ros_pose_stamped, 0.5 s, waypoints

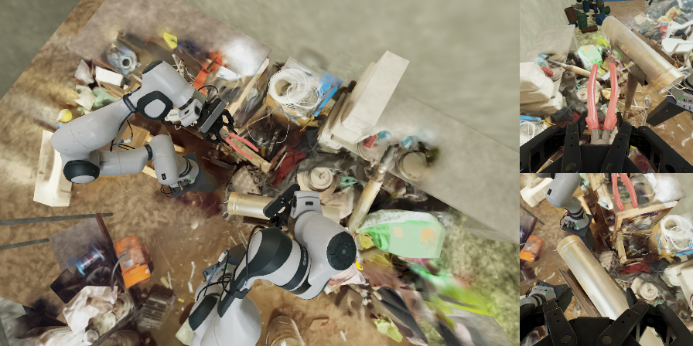R 406 -67 652, -12 31 -94, 95 32 -2, 89. L 344 258 577, 36 -59 -72, -86 -51 -1, 53. Camera 346 -29 1394, 6 13 -99, 91 -41 0
right_pose: {position: {x: 0.4060, y: -0.0670, z: 0.6524}, orientation: {x: -0.576, y: -0.800, z: -0.090, w: 0.141}}
right_gripper: {position: 0.0892}
left_pose: {position: {x: 0.3440, y: 0.2580, z: 0.5766}, orientation: {x: 0.804, y: -0.463, z: 0.328, w: 0.180}}
left_gripper: {position: 0.0534}

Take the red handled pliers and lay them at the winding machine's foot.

right_pose: {position: {x: 0.4622, y: -0.1980, z: 0.6397}, orientation: {x: -0.635, y: -0.765, z: -0.063, w: 0.085}}
right_gripper: {position: 0.0886}
left_pose: {position: {x: 0.2764, y: 0.4204, z: 0.4657}, orientation: {x: 0.816, y: -0.453, z: 0.313, w: 0.175}}
left_gripper: {position: 0.0135}
